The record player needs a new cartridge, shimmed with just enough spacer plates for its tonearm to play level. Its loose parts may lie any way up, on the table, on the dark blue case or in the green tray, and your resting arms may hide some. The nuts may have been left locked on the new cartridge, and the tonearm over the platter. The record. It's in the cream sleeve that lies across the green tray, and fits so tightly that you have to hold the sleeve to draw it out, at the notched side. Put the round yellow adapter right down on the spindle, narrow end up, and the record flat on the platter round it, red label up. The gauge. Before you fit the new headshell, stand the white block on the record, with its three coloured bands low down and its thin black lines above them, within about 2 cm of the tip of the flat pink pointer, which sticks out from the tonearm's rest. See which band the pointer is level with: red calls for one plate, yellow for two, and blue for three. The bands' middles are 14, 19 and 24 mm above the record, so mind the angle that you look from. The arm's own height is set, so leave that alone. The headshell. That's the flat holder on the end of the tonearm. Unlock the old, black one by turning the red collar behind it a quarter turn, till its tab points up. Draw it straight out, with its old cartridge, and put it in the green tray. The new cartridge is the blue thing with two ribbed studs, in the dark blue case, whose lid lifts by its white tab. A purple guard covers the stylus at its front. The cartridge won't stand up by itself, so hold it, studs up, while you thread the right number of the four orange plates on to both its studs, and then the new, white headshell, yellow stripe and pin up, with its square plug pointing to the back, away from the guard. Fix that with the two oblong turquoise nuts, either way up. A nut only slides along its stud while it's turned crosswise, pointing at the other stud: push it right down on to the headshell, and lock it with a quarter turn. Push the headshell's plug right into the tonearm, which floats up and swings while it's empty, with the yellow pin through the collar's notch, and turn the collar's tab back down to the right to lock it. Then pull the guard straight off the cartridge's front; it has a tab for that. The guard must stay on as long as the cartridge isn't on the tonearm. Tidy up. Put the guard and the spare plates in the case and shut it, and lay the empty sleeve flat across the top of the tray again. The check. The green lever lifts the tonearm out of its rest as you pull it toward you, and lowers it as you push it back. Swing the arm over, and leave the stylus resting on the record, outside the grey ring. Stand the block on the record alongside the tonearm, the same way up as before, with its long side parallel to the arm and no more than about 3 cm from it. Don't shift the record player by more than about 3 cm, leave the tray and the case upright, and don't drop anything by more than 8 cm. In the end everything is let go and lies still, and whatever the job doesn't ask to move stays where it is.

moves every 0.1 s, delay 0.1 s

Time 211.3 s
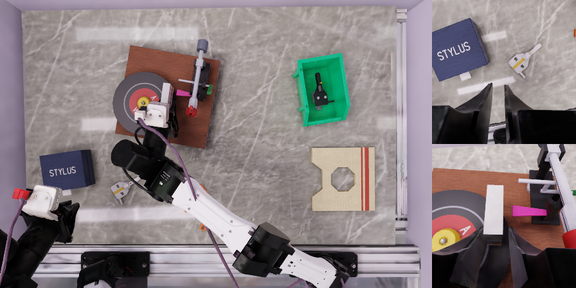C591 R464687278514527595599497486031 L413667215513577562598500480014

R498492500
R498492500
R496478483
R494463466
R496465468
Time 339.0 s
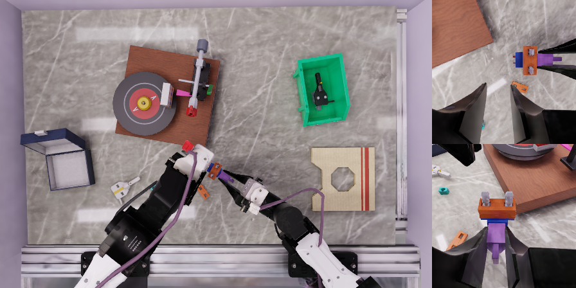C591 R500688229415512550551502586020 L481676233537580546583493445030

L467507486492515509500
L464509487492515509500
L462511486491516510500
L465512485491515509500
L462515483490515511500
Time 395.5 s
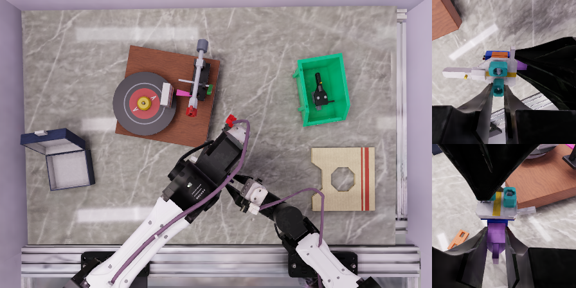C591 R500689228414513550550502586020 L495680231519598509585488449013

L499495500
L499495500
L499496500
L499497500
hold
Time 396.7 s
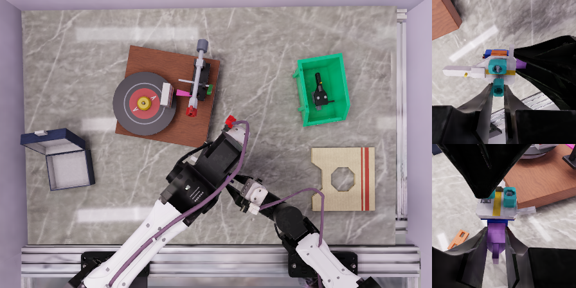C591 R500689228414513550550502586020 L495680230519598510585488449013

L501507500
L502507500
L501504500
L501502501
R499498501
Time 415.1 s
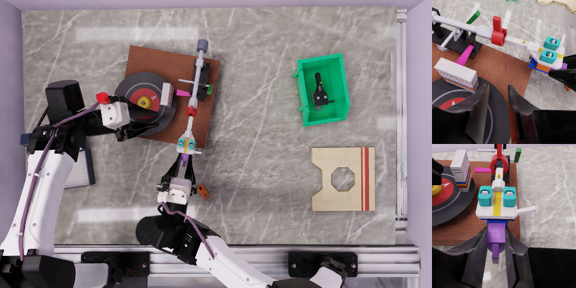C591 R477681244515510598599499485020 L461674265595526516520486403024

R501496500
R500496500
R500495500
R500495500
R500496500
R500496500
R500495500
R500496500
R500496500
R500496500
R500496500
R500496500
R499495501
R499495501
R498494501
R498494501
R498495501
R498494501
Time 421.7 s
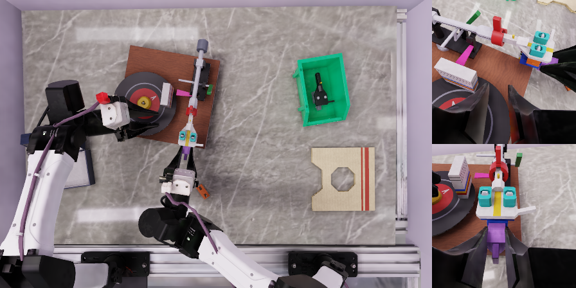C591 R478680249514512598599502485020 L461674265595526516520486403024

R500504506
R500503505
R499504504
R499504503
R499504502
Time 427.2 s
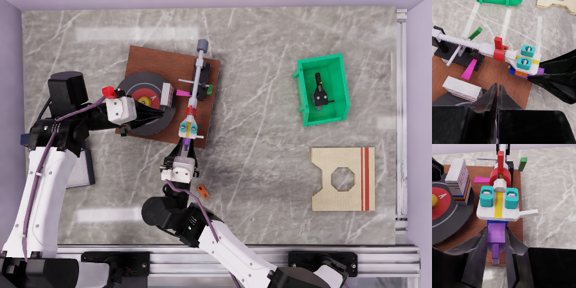C591 R478682254513513598599500487020 L467668268595528513516491402002

R502499502 L518511510493502508500
R502499502 L514512509494501508500
R502499502 L512510508495501507500
R502499502 L510509506497501506500
R502499502 L510510504497500505500
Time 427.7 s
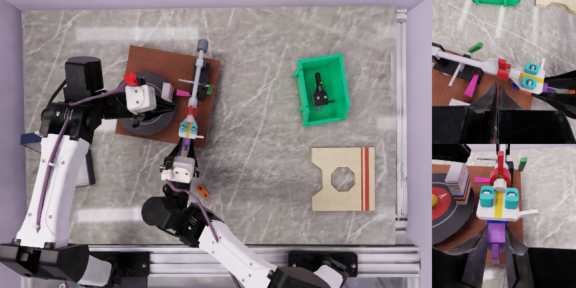C591 R478682254513513598599500487020 L474666271593535508512489401002

R502499502 L510511503497500504500
R502499502 L511511503498500503500
R502499502 L512510504498500503500
R502499502 L510510505
R502499502 L508510506
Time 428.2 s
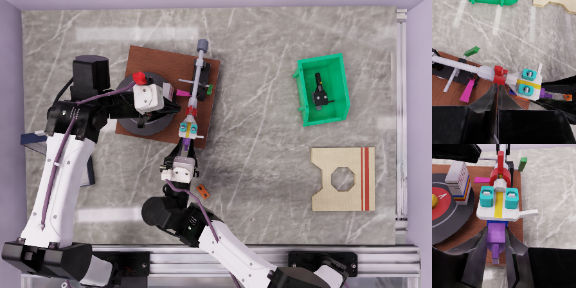C591 R478682254513513598599500487020 L476667270593536506512486402002

R502499502 L505510507
R502499502 L504509508
R502499502 L504509507
R502499502 L504509507
R502499502 L504509507
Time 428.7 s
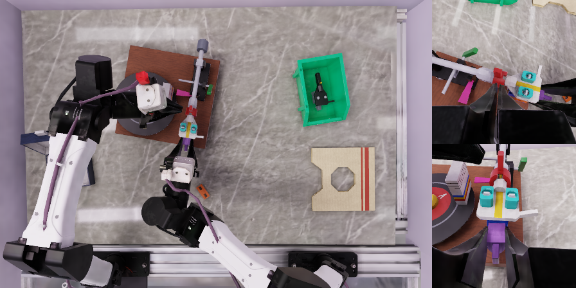C591 R478682254513513598599500487020 L477667270593537506512486402002

R502499502 L503507506
R502499502 L501502504
R502499502 L500497502
R502499502 L499495501
R502499502 L499496500
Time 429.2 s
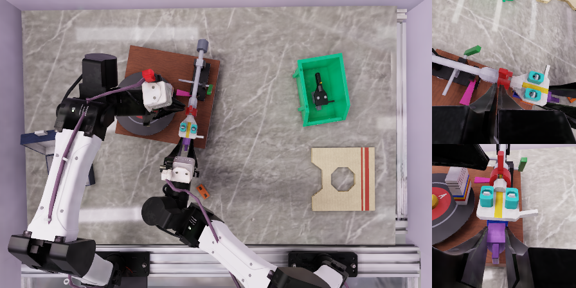C591 R478682254513513598599500487020 L478670272592539506513486402002

R502499502 L499497499
R502499502 L500498499
R502499502 L499498499
R502499502 L499498499
R502499502 L500498499
R502499502 L500498499
R502499502 L500498499
R502499502
R502499502
R502499502
R502499502 L502498498501500499496
R502499502 L505498498
R502499502 L508498497
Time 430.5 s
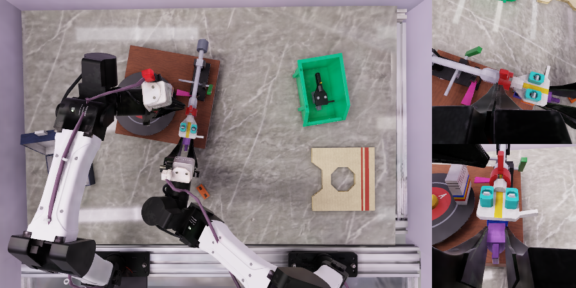C591 R478682254513513598599500487020 L478669272592539507513486402000

R502499502 L510498495
R502499502 L512498493500500502500
R502499502 L511497493500500504500
R502499502 L510497494500499506500
R502499502 L508497496500499508500
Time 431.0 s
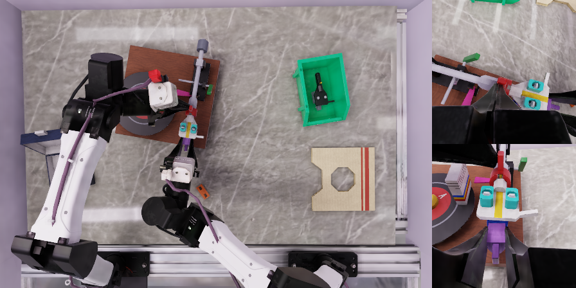C591 R478682254513513598599500487020 L482670271592540506512487402000

R502499502 L508496496499498509500
R502499502 L508494497499499510500
R502499502 L508499496498499511500
R502499502 L508504496497499512500
R502499502 L504511496496498510500
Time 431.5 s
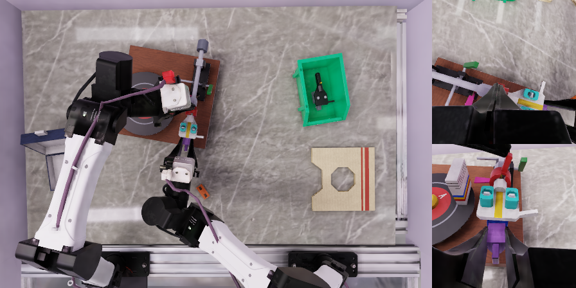C591 R478682254513513598599500487020 L485665271588547507513490401000

R502499502 L501517497495498507500
R502499502 L498520498494498505500
R502499502 L497519500495498504500
R502499502 L498518499495499504500
R502499502 L498518499495499503500
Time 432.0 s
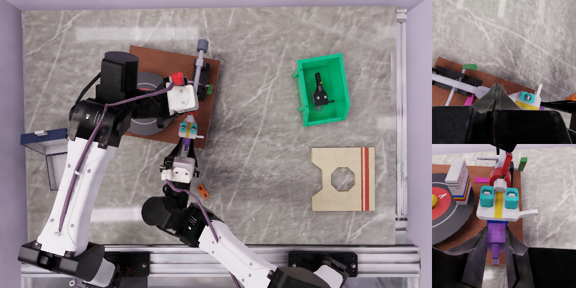C591 R478682254513513598599500487020 L486665270586551508514491401000

R502499502 L499516499495499503500
R502499502 L499512499496499502500
R502499502 L500508499
R502499502 L500503499
R502499502
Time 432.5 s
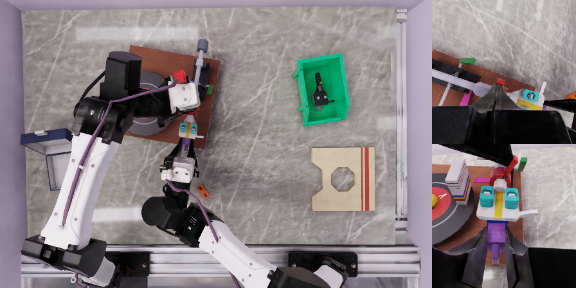C591 R478682254513513598599500487020 L485669271584554507516487402000

R502499502
R502499502
R502499502
R502499502
R502499502
R502499502 L503501498500501501500
R502499502 L505502498499501503500
R502499502 L507503498499501506500
R502499502 L508503499499501508500
R502499502 L508501501501500510500
R502499502 L506499502502499511500
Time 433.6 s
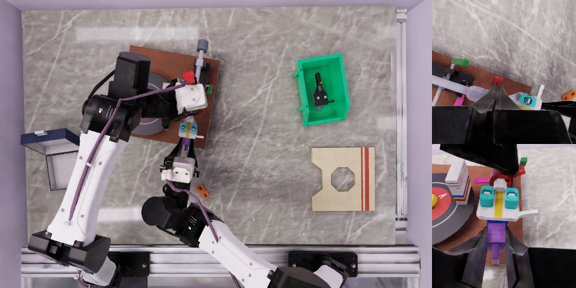C591 R478682254513513598599500487020 L487672269581558504516484402000

R502499502 L504500502502499511500
R502499502 L503501502501499511500
R502499502 L502503502500498511500
R502499502 L501504502500498511500
R502499502 L500504501500498510500
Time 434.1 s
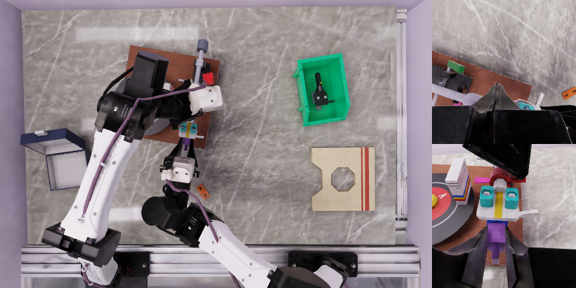C591 R478682254513513598599500487020 L490673269574567503517486402000

R502499502 L500505501500498509500
R502499502 L499505501500499507500
R502499502 L498504501500499505500
R502499502 L498504501500499504500
R502499502 L498504501500499503500
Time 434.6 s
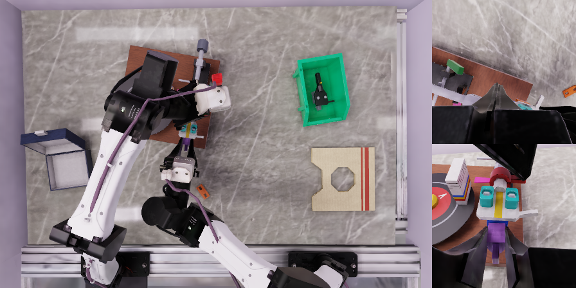C591 R478682254513513598599500487020 L491674268569572504518487403000

R502499502 L498504501500499503500
R502499502 L498504501
R502499502 L498504501
R502498502 L498503501
R502498502 L498503501
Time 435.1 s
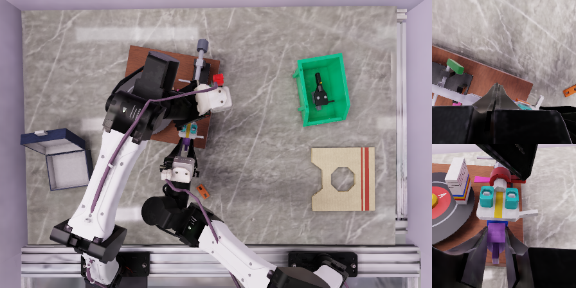C591 R478682254513513598599500487020 L491674268568573504519488403000

R502498502 L498503501
R502498502 L498503501
R502498502 L498503501
R502498502 L499502501
R502497502 L499502501
R502497502 L499502501
R502497502 L499502501
R502497502 L499502501
R502497502 L499502501
R502497502 L499502501
R501497501 L497497501
R500497499 L496492500
R500497499501501501518 L495488500
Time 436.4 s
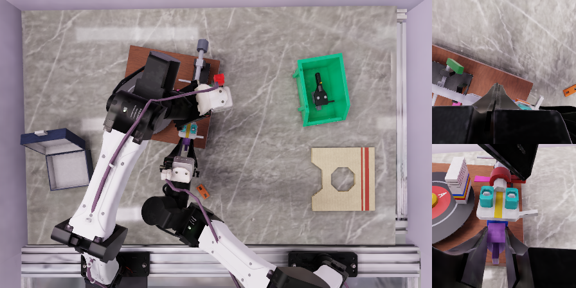C591 R478682254513513598599500487020 L491674268567574504519487403000

R500497500501501501518 L495484499
R499496493501501501517 L496484499
R495500479 L497484498
R494500471 L498484498502501497500
R494499465 L499484498502502497500
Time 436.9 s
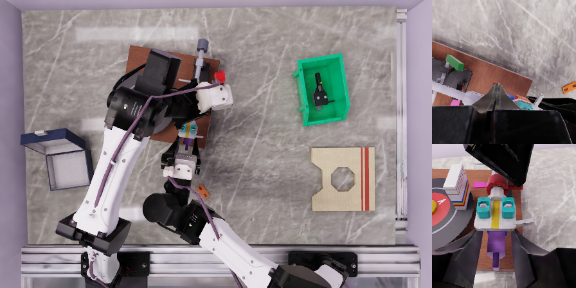C591 R478681256514513598599503485037 L490674269565576503520486403000

R495498460 L499484498503502497500
R494498455499499496500 L500484498503502496500
R495496454499499496500 L501484499503501496500
R498493455499499496500 L501485499503501496500
R514489458497494496500 L497480498503501496500
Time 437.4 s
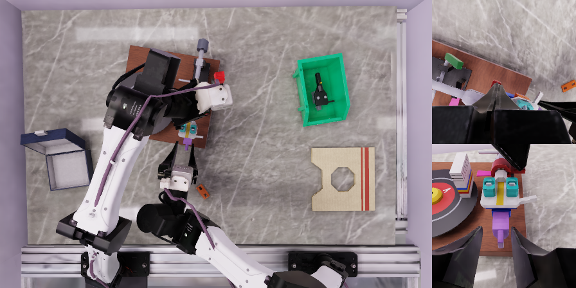C591 R476682248514513598599503485037 L489674269565576502520486403000

R529485461494489495500 L494476496503501496500
R539485464493486494500 L492473494503502496500
R538486466491482495500 L487466490503499497500
R537492469490479494500 L483460487504496497500
R535501471489479492500 L481458486504494497500
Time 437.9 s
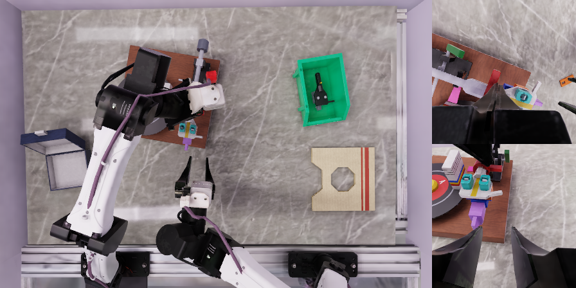C591 R487675240505518598600502495037 L485671268565576502521485403000

R534503470489478491500 L486467484505490498500
R533503469489477492500 L494478486505486498500
R533508468488477490500 L499491489504483499500
R536510467487476489500 L503496497506480499529
R536512467487475488500 L507497501508479499529
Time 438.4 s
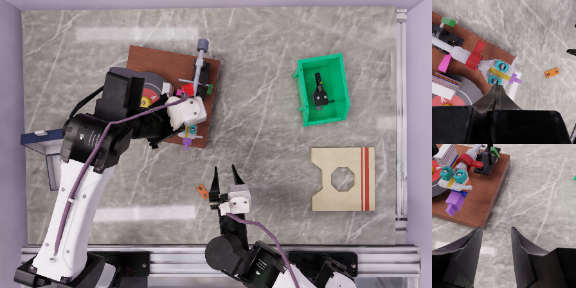C591 R504668236484527595599503515037 L477663259564576513535486407003

R534517466486476487500 L509499501508480499525
R535520464486475486500 L509498502508479499500
R535522463485474486500 L507497503509477498500
R534527463484475485500 L506498504509478498500
R534527462484474485500 L506499502509477498500
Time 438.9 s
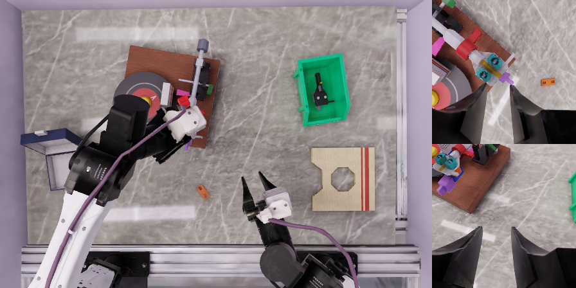C591 R518663231469534589595502532037 L477667254559577526552489415028

R532528460483472486500 L506498504509477498500
R530530460482473486500 L506499503509478498500
R530529459482472487500 L505500501509475498500
R526526458482471488500 L504501499510472499500
R513522463485475491500 L503502497510469499500
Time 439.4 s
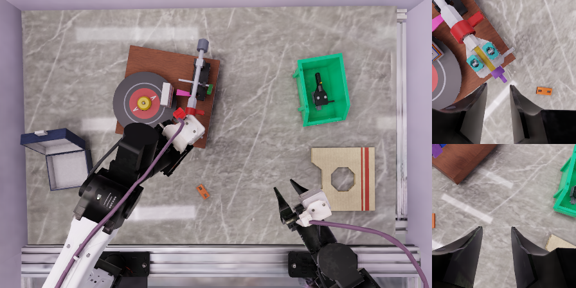C591 R536663226458546578588499548037 L477670249549577541570493429028

R498516468489479495500 L503501497510467498500
R486515472491482497500 L502502498511466497500
R485515477492486498500 L500504498511465497500
R488512481494490498500 L499507499511466497500
R490511484495492498500 L499507501511468497500
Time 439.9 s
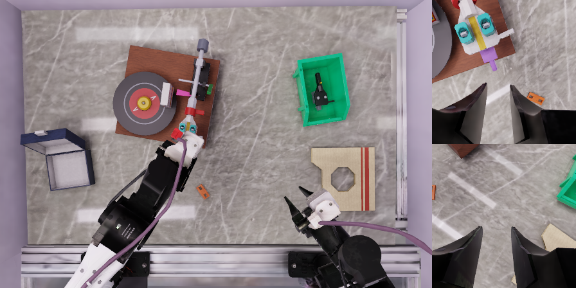C591 R540665221450554567580499560037 L477677240529577557590499456028

R492509487496494498500 L499506504511471497500
R495507491497496499500 L500504510510477496500
R499505496 L501501514510483496500
R500503499 L502500517509487496500
R500502500 L504502516508489497500
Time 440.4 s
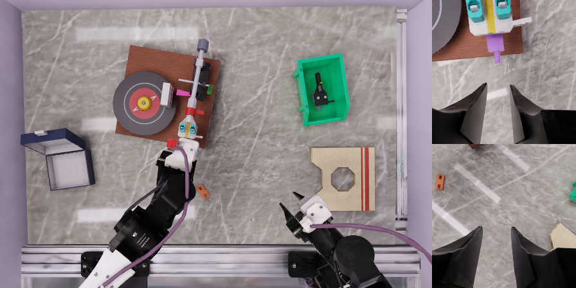C591 R538667218447557562576500565037 L476680239516574565597501474028

L505505514507491497500
R501502500 L505509513506492498500
R501502500 L505511512505493499500
L505508511505494499500
R501502500 L505504510505495499500
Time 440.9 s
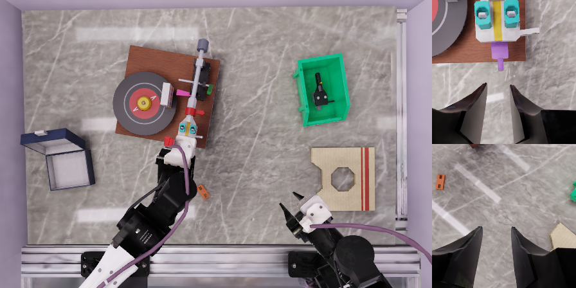C591 R538667218447557562576501565037 L476682242514572568598501480028

R501502500 L505502508505495499500
R501502500 L505501508505495499500
R501502500 L505502507504496499500
L505502507504496499500
L505502506504497499500
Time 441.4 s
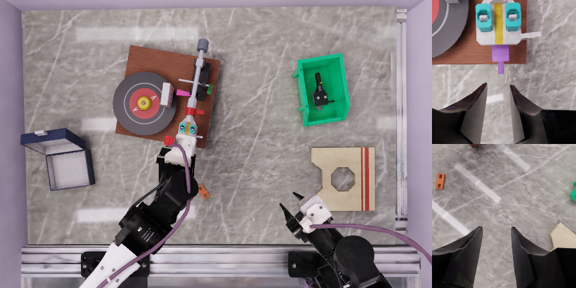C591 R538667218447557562576501565037 L476682242512572569598501482028

L503501505503497499500
L501500503
L500499502
hold
hold
